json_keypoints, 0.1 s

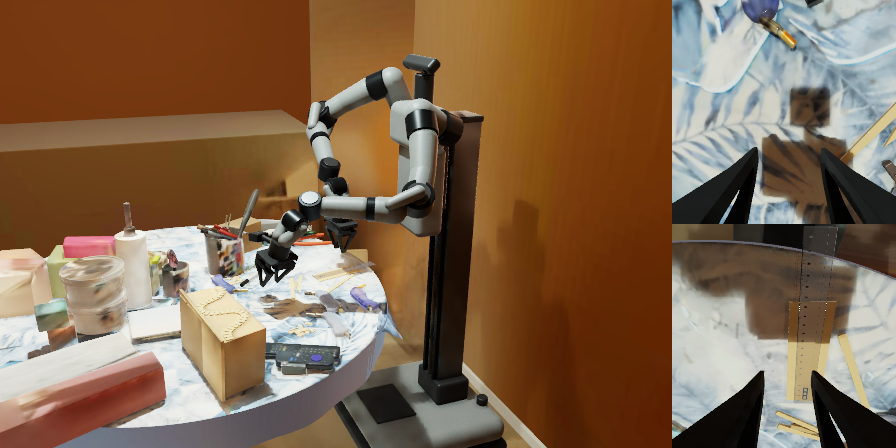R 273 38 76, 1 -1 -100, -21 98 -2, 38. L 538 199 74, 21 -26 -94, -90 -44 -8, 49. Camera 908 1767 825, -32 -88 -34, -94 34 0
{"right": {"points": [271.8, 39.6, 195.6, 279.0, 9.7, 76.1, 266.8, 66.0, 75.2]}, "left": {"points": [512.9, 230.0, 187.4, 507.7, 184.3, 71.3, 569.3, 214.4, 77.1]}}

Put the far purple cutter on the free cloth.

{"right": {"points": [273.3, 28.2, 203.6, 278.9, -2.6, 84.1, 267.0, 55.2, 83.2]}, "left": {"points": [523.3, 215.5, 186.5, 521.4, 163.4, 72.8, 582.8, 197.6, 78.0]}}
